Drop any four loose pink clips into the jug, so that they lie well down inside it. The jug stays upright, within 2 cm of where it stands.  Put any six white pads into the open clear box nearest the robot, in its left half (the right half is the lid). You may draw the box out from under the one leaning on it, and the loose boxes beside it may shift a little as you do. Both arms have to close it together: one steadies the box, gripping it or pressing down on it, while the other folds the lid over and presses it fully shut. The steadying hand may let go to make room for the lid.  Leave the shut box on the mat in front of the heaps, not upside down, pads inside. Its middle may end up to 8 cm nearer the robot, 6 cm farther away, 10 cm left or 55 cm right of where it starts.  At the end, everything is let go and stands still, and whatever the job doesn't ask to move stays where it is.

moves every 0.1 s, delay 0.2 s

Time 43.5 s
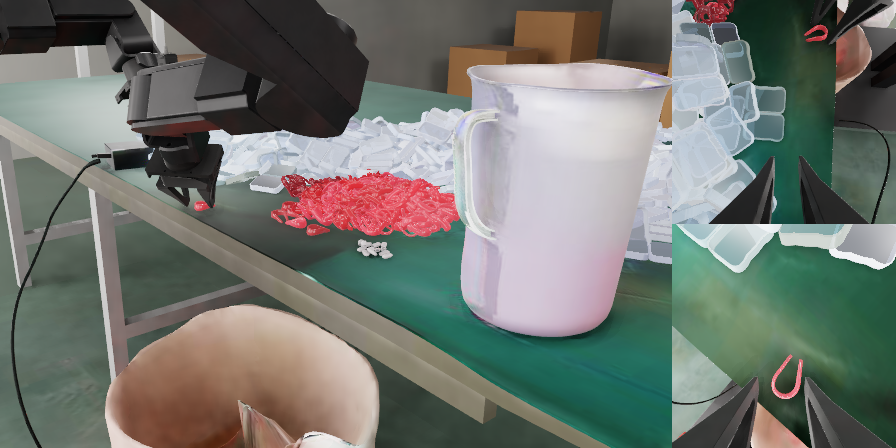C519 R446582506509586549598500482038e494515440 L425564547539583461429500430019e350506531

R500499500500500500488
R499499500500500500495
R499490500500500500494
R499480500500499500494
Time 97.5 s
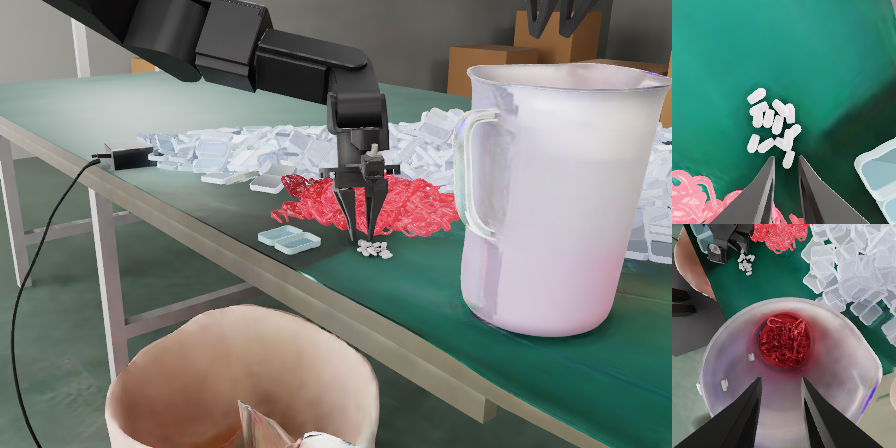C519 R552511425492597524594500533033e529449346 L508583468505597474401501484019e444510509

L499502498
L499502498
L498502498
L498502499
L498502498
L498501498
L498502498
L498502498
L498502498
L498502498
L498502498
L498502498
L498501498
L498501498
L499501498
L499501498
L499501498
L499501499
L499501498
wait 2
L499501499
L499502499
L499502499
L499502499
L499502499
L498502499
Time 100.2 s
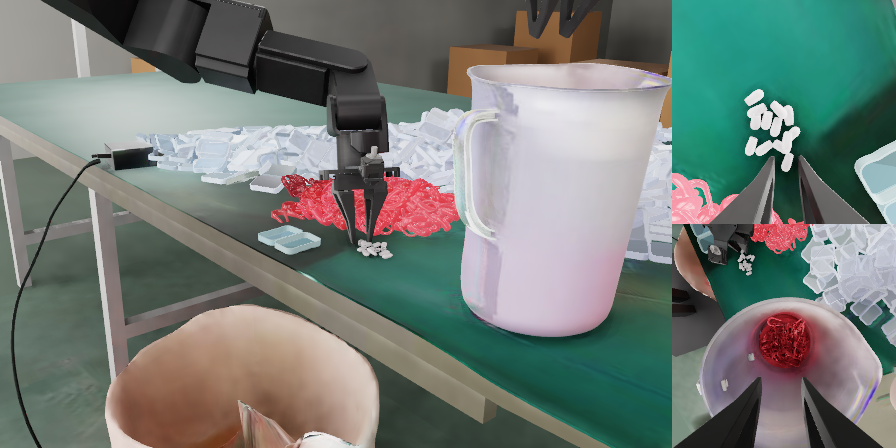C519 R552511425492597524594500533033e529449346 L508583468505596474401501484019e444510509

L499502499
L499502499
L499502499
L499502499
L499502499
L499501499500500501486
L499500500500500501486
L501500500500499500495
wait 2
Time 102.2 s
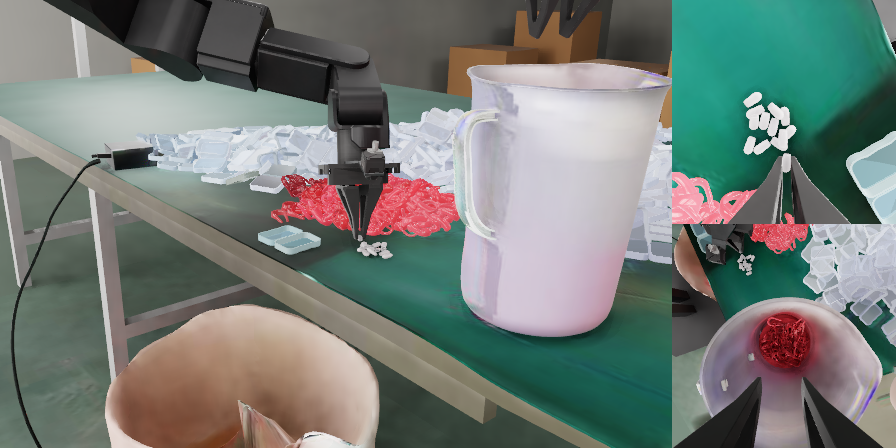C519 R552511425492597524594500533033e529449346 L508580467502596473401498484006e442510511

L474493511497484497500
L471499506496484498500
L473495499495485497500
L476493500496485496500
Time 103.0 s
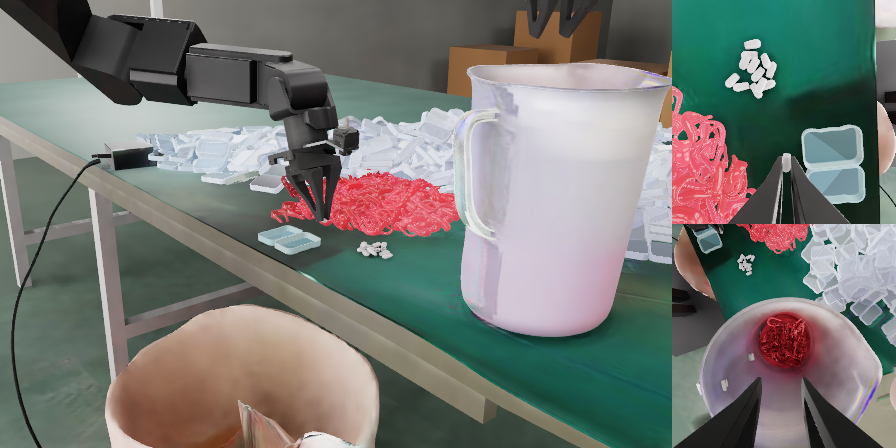C519 R552511425492597524594500533033e529449346 L493577473521594474422500438006e415522522

L484496503499491497500
L487498502499493498500
L491498503499492497500
L489500505499493498500
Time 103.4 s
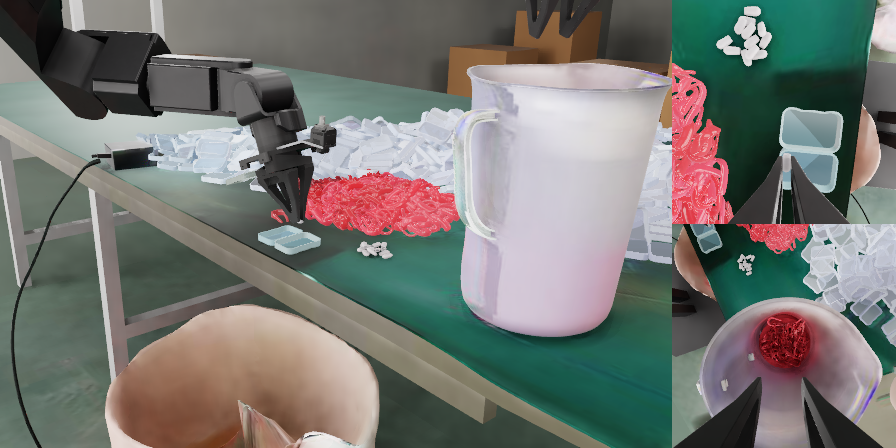C519 R552511425492597524594500533033e529449346 L486577473527593475433499426006e404527523

L489501506499494498500
L493499505500494498500
L495500503500497499500
L498502502
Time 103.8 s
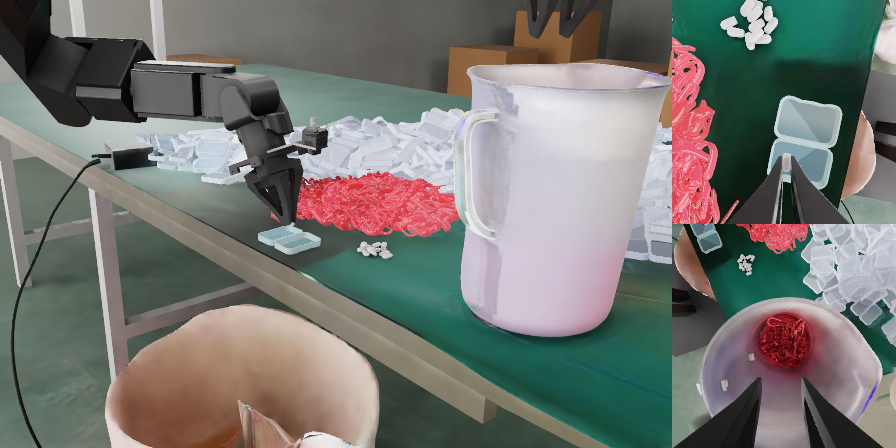C519 R552511425492597524594500533033e529449346 L483579474531592476441499419006e399530522

L500503505
L499503505
L498502505
L499502505
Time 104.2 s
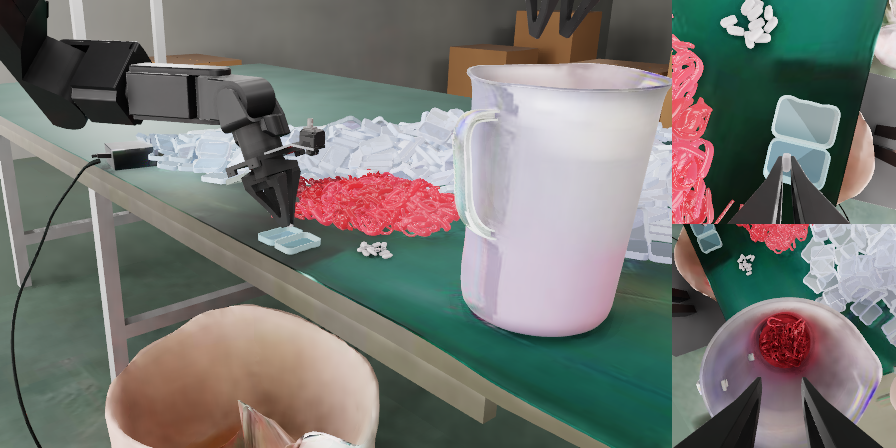C519 R552511425492597524594500533033e529449346 L483579474531592475441499420006e398530522

L499501505
L499501505
L499501505
L499501505
L499501505
L498501504
L498501504
L499501503
hold
L500500502
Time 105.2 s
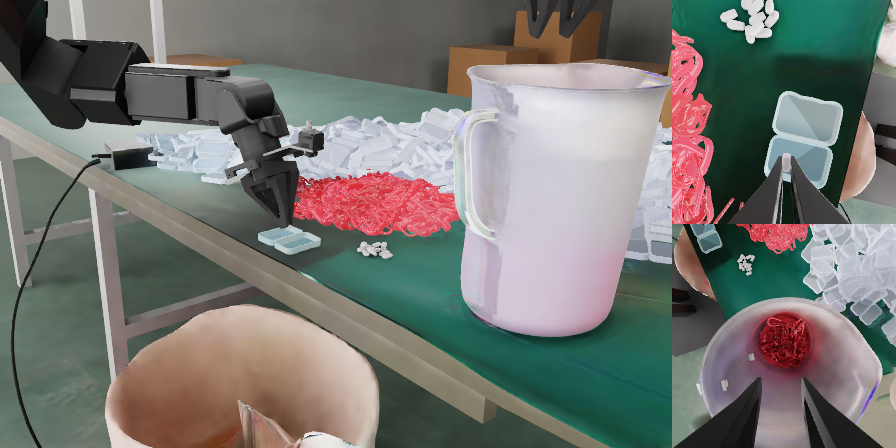C519 R552511425492597524594500533033e529449346 L482580474531592476441499419006e397530522

L500500502
L500500502
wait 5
L500500500500500500519
L500499501500500500519
L502496502500500500512
L504492504
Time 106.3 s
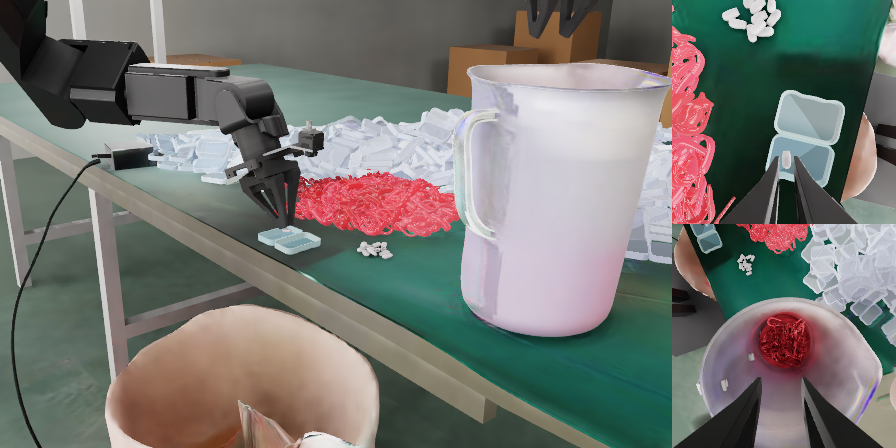C519 R552511425492597524594500533033e529449346 L482580475531592476441499419022e397530522

L511487499500493500500
L518482494500485500500
L525482482499485498500
L527484468498487497500
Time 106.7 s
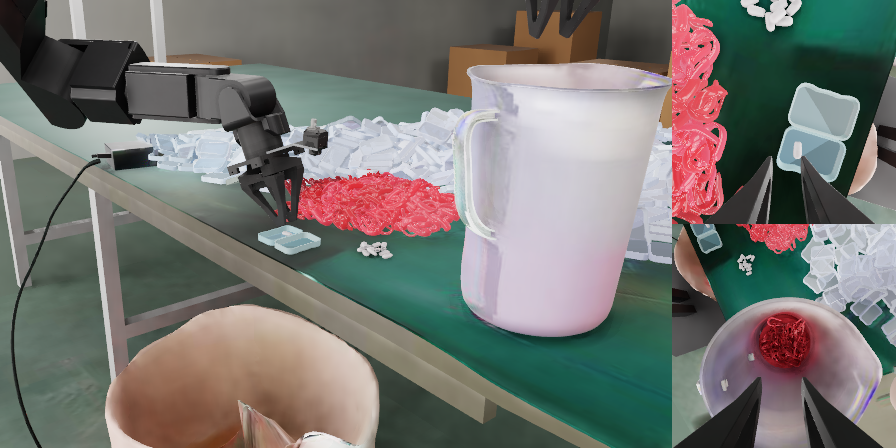C519 R552511425492597524594500533033e529449346 L484578480531594484454500411023e399532520

L525490469497486498500
L525491474497486498500e528509480
L525494477498485499500e531505481
L525496479501486500500
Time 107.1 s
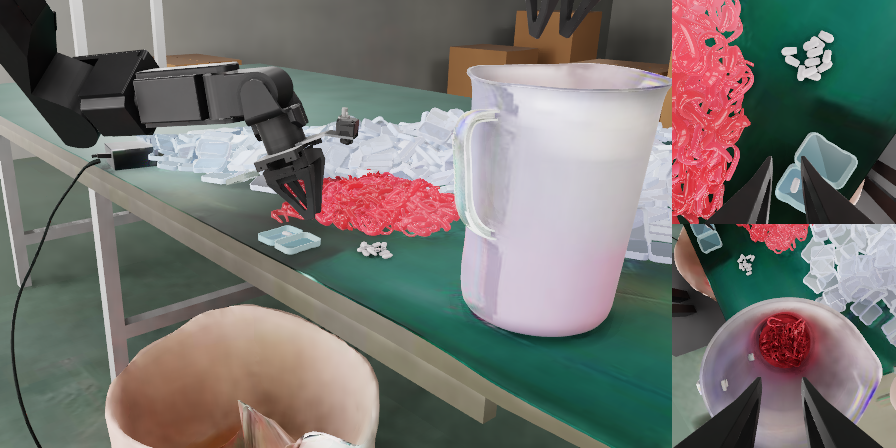C519 R552511425492597524594500533033e529449346 L495575472537593492481499402023e408537511

L527496478500486500500
L525497478499487500500
L516500484499492501500
L512503487499494501500e520495492
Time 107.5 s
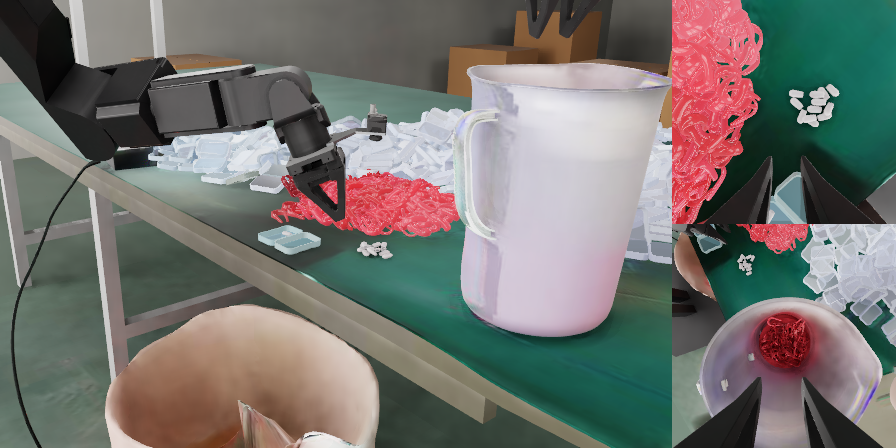C519 R552511425492597524594500533033e529449346 L504574468538593501501500400023e416539504

L511505490500492501500e520493493
L512502489501494501500
L515497486500496499500
L511496488499498499500
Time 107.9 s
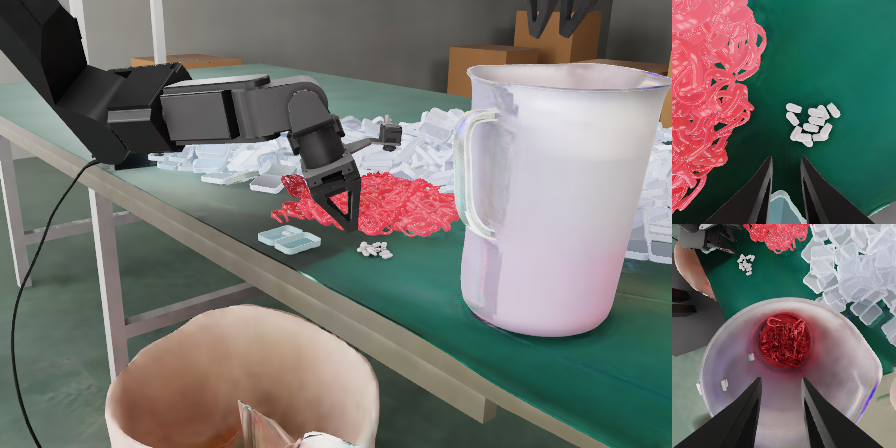C519 R552511425492597524594500533033e529449346 L506577466535594505514500401023e422539500

L506500494e511492501
L504503496e509491505
L504503498
L503504500
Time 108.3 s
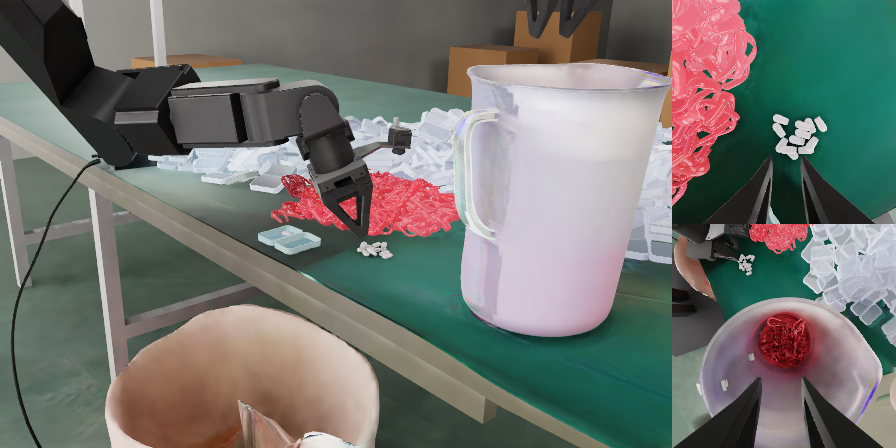C519 R552511425492597524594500533033e529449346 L508578462536593505516499401023e425539498

L501502499
L500500497
L501499497
L501499497
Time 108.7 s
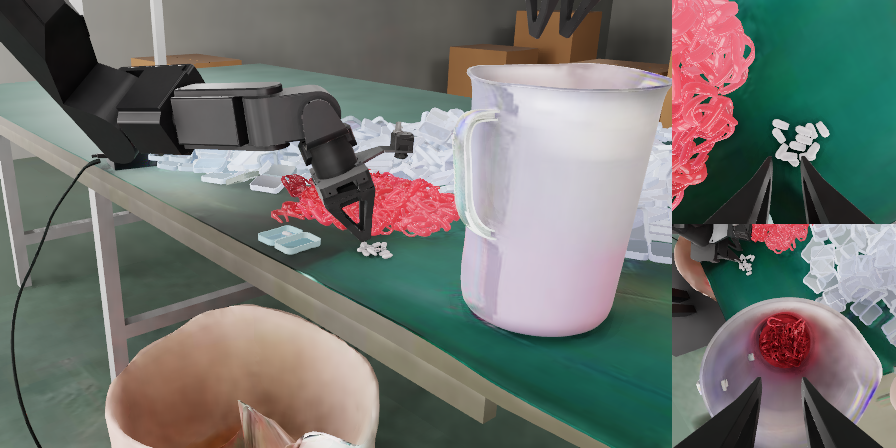C519 R552511425492597524594500533033e529449346 L509579463536593506517499401023e426538498

L501499497
L501499497
L501499497
L501498498
L502498499
L502497499
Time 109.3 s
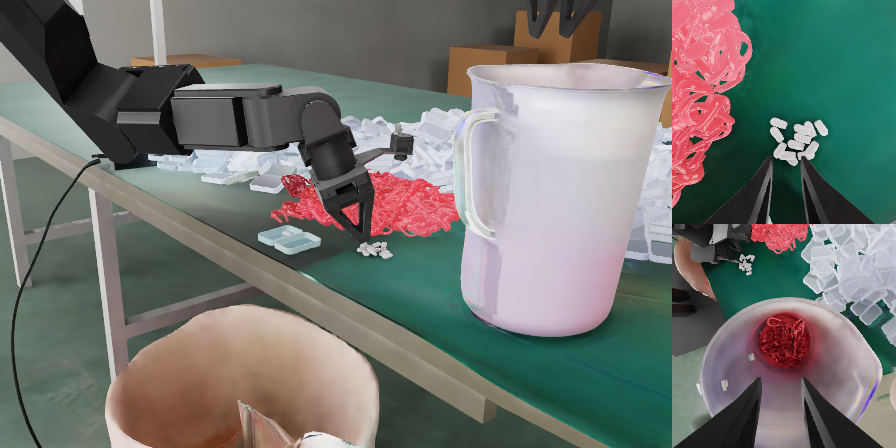C519 R552511425492597524594500533033e529449346 L509580463535593505516499401023e426538498

L502498499
L502497499
L502497499
L502497499
L502498499
L502498499
L501498499
L501499499
L501498499
L501498499
L501498498
L501498498
L501498499
L501498499
L501498499
L502500498
L502501498
L502505499
L501507500
L500507499e504496502
L499504497e504496502
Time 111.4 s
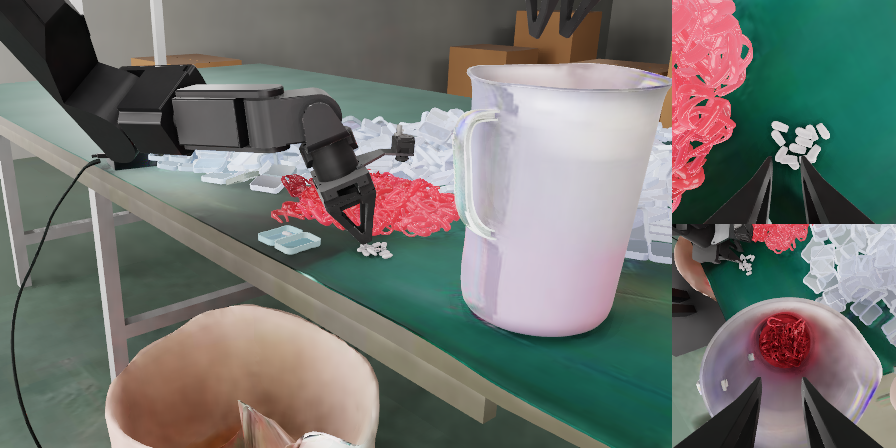C519 R552511425492597524594500533033e529449346 L509581464536593506516500401023e426538498

hold
L502499501
L502499501
L502499502
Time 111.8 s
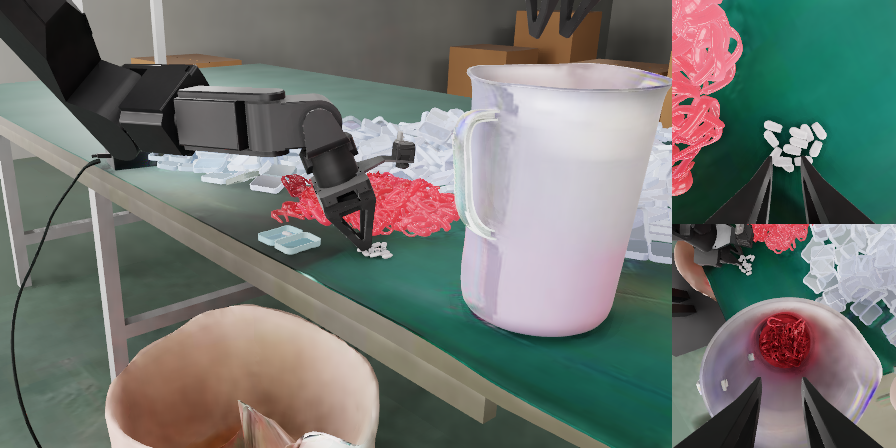C519 R552511425492597524594500533033e529449346 L509582462535593504515499401023e427537498

L501499502
L501498502
L502498501
L502498501
L502498501
L501498501
L501498501
hold
L501499501
L501499501
L500499500501500500486
L500499500501500500486
L501499500500500499493
hold
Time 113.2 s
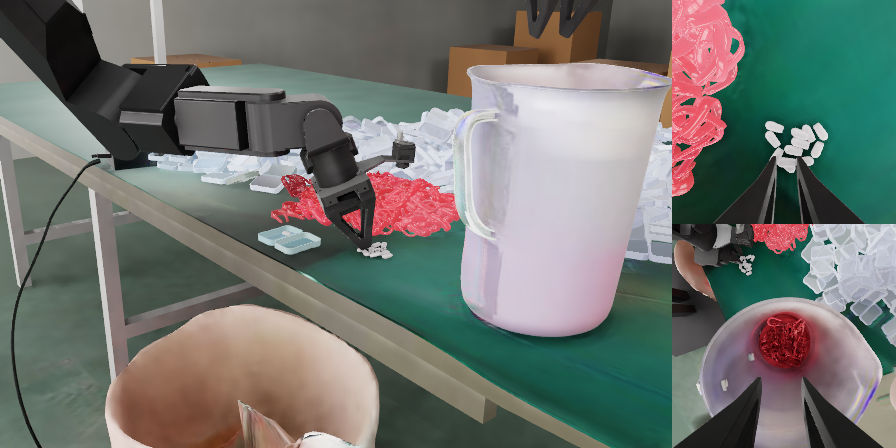C519 R552511425492597524594500533033e529449346 L509582462535593505516499401013e427537499

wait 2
L500498500500500500505
L501496501
L502491501
L502488501
L502482500
L501479499e509485511
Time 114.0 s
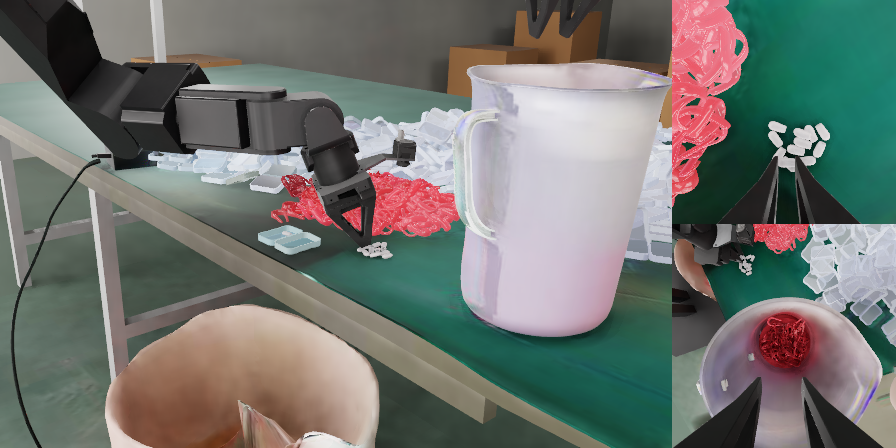C519 R552511425492597524594500533033e529449346 L509580463534594505516500401013e428536500

L488483504501504497500e496487521
L472489509502507498500
L460496512500507499500
L473499504500505500500
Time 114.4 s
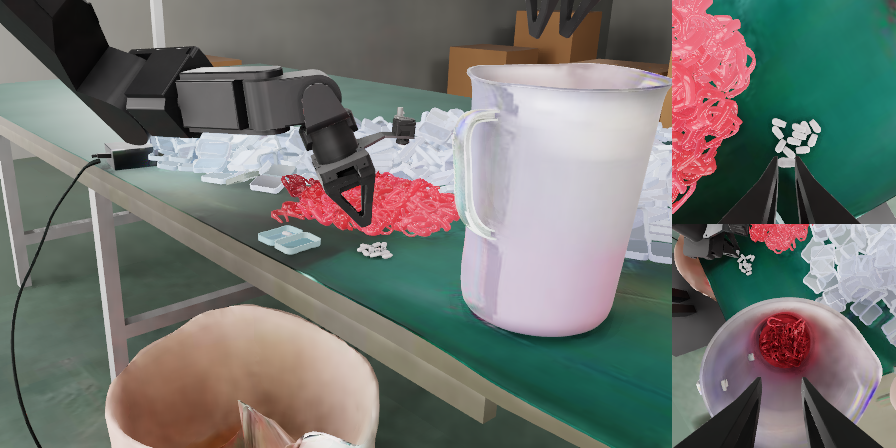C519 R552511425492597524594500533033e529449346 L506574465537593505513500401013e427532505

L473501499499505499500
L469501498499507498500e477496518
L459505504499507500500e468494523
L469505508501505501500
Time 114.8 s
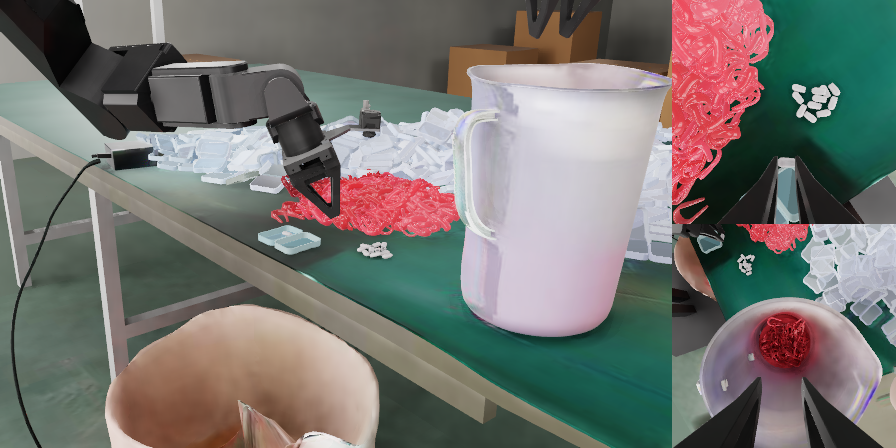C519 R552511425492597524594500533033e529449346 L496573467540592501506499400013e418531512

L479502502499504499500
L480504495498505499500
L476508499498504501500
L478508504499503501500
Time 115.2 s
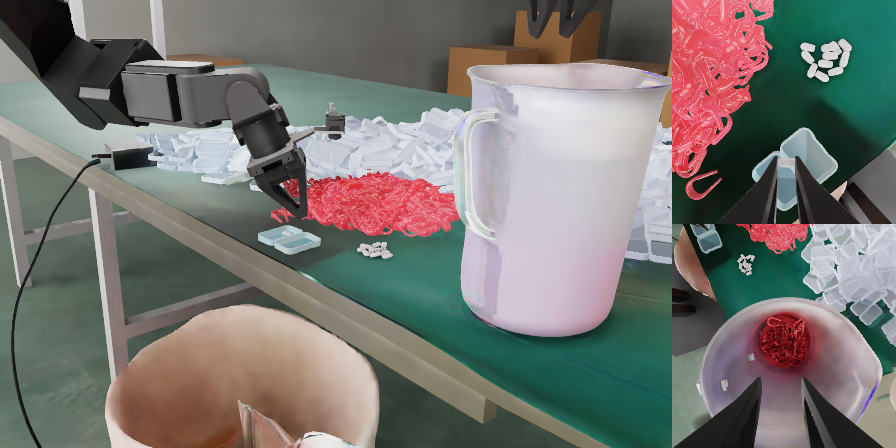C519 R552511425492597524594500533033e529449346 L487575470540592500500501400013e409530518

L483505500
L485504497499502501500e491497505
L487505496499503501500e492497505
L488504498499503501500
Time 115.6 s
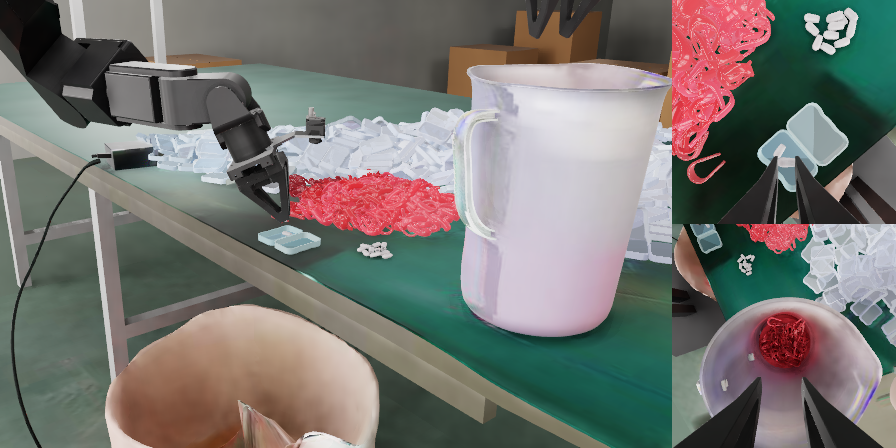C519 R552511425492597524594500533033e529449346 L481577472540592499497500400013e403530521

L493504500
L495505499
L496507497
L495507498
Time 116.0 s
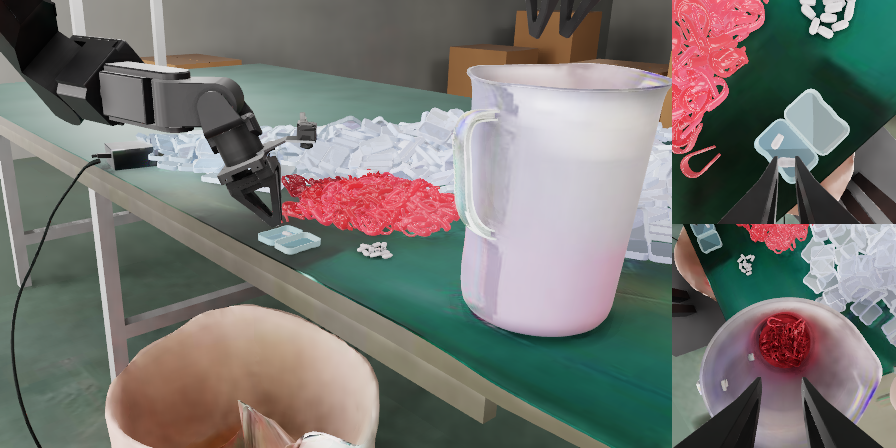C519 R552511425492597524594500533033e529449346 L479578473540591499495501400013e402529522

L495506498
L495505499
L495505499
L495505499
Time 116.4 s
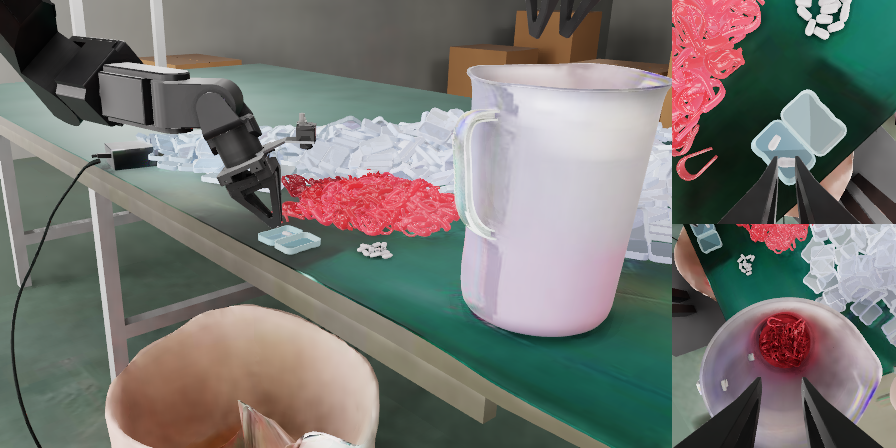C519 R552511425492597524594500533033e529449346 L479578472541591498495500400013e402529522

L495505499
L495505499
L496504500
L498502501
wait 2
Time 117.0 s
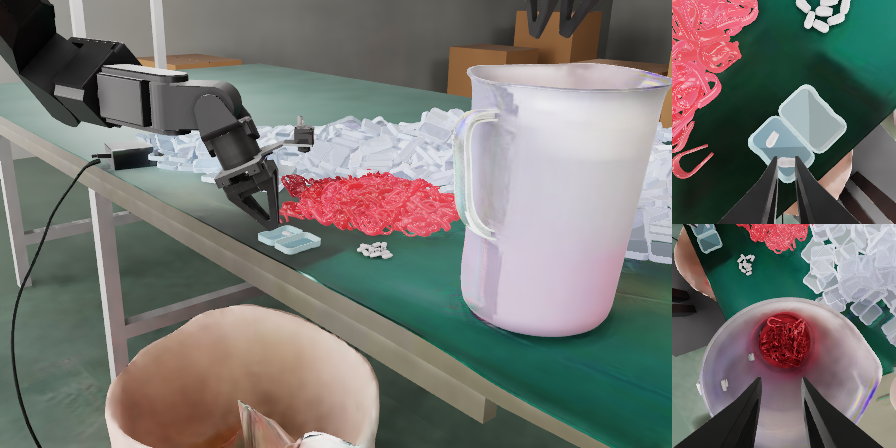C519 R552511425492597524594500533033e529449346 L478579472540592497495499400013e401530521

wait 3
L500500500500500500514
L500500500500500500507
L502496502
L503493503
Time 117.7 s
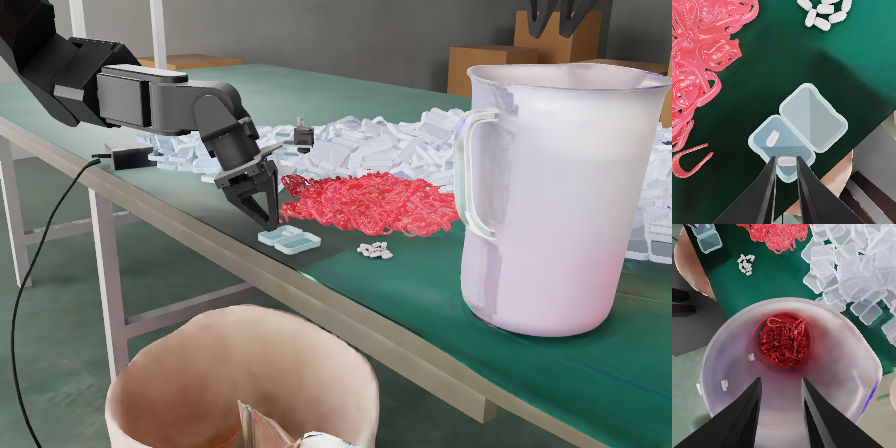C519 R552511425492597524594500533033e529449346 L478579472539592497495499400022e401530522

L519488501501501500500
L532485497501503500500
L540483495501504498500
L541486491500504498500
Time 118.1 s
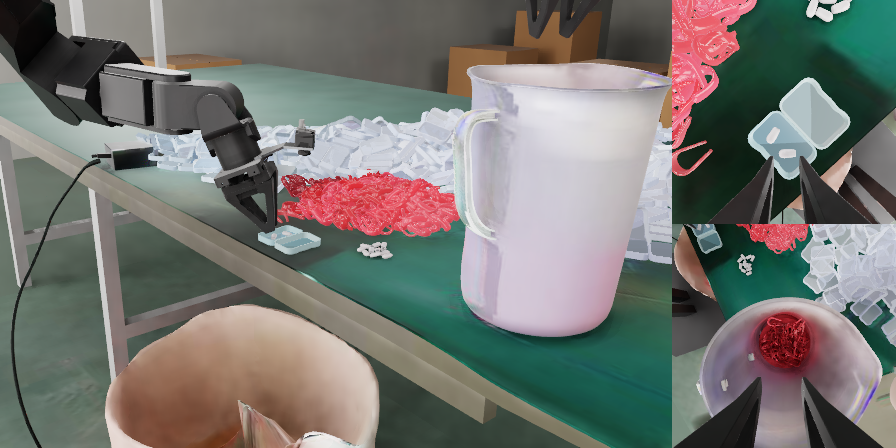C519 R552511425492597524594500533033e529449346 L481579472536593497493500400021e404529521

L540492494501503500500
L539493496
L542492495501502499500
L541495494500504500500
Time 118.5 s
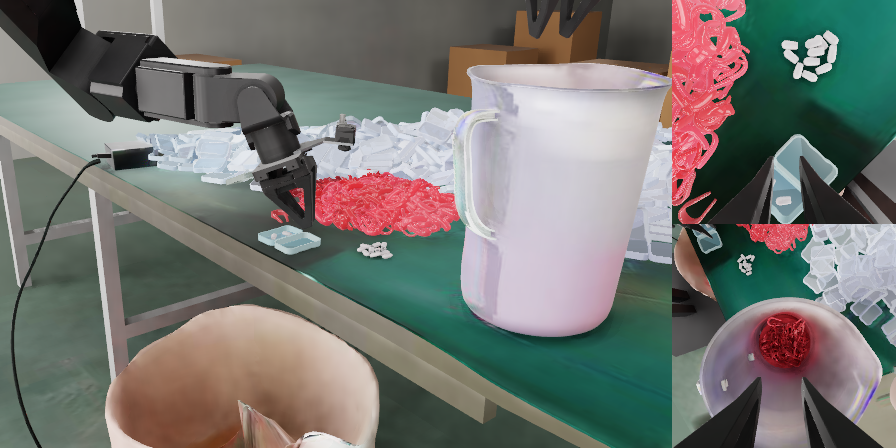C519 R552511425492597524594500533033e529449346 L495577468535594495487499401021e418526518

L540494497501502500500
L536495497501501500500
L530497496501502500500
L526498497
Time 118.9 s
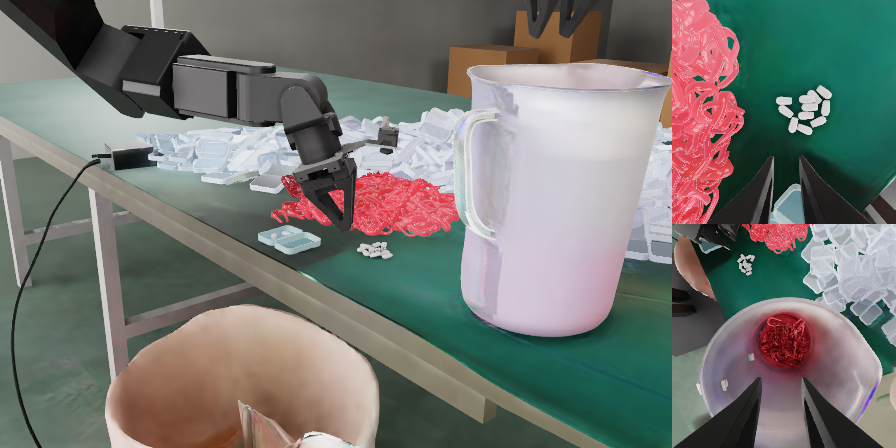C519 R552511425492597524594500533033e529449346 L506577467532595493484499401021e427524514

L522497497501501499500
L519496496
L517494496501502499500
L514493496
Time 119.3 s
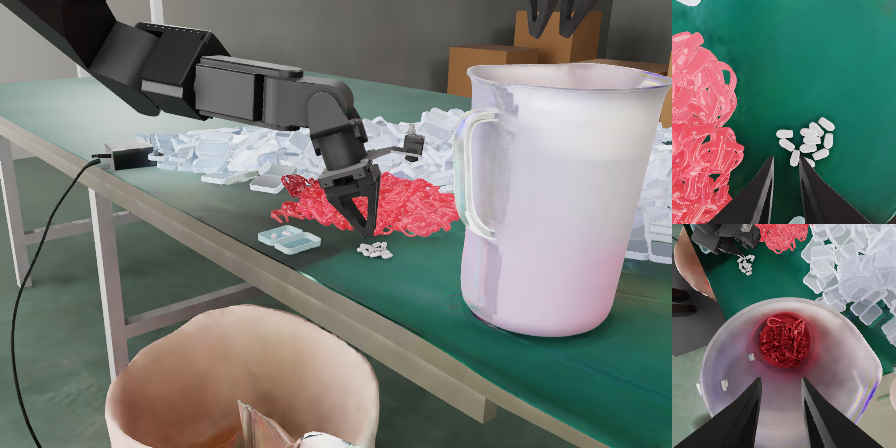C519 R552511425492597524594500533033e529449346 L512579466531595494483499402021e432523511

L511495498
L508499497
L507501496
L506502494
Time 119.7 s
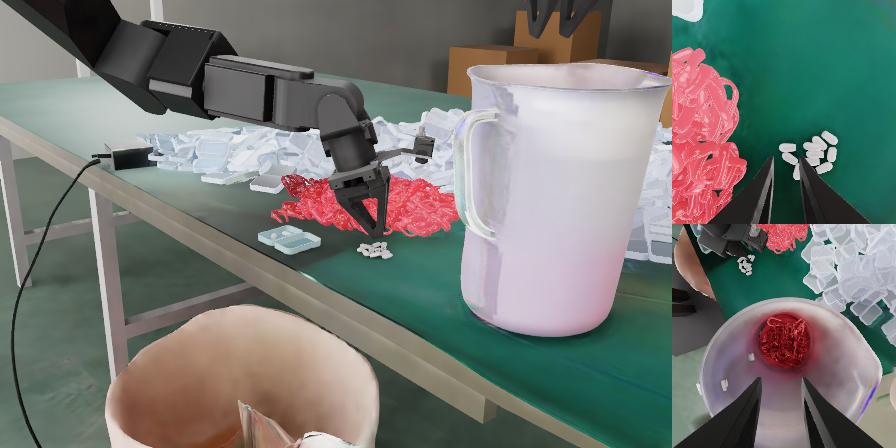C519 R552511425492597524594500533033e529449346 L514580467531595494482500402021e434522510

L505499494
L503498493
L503497492
L503497492
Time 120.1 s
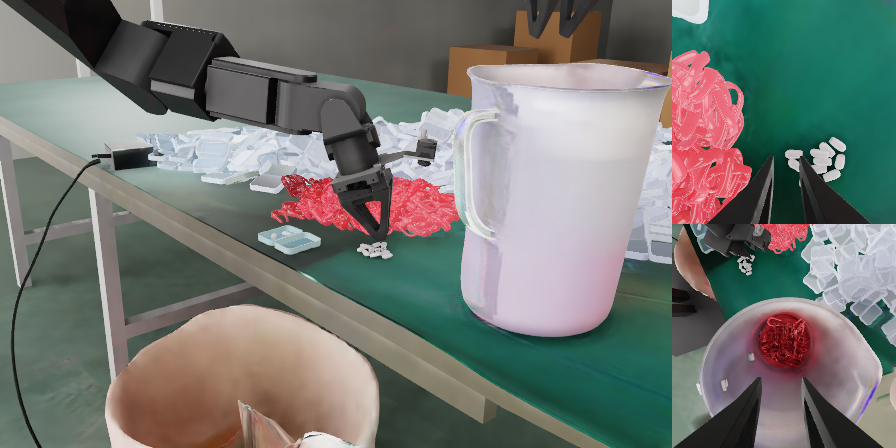C519 R552511425492597524594500533033e529449346 L515581467532595494482500402021e434522509

L503497492
L503497492
L503497493
L502498494
L501499497
hold
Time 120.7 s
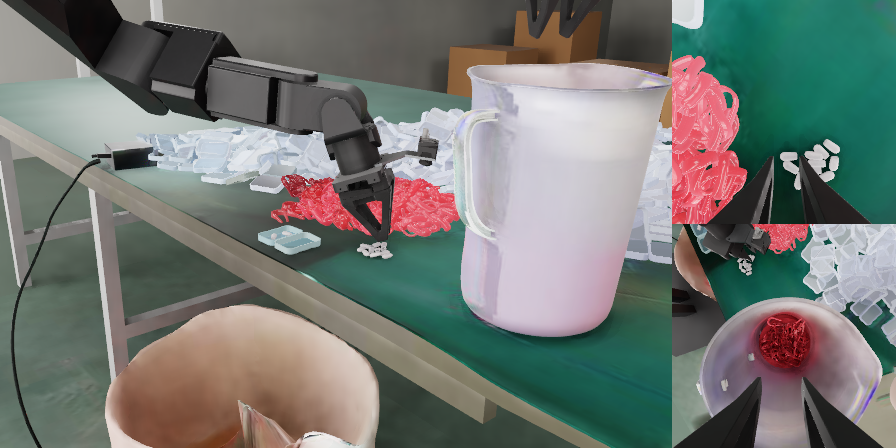C519 R552511425492597524594500533033e529449346 L516580466532595494481500402021e435522509

hold
L501499498
L501499498
L501499498
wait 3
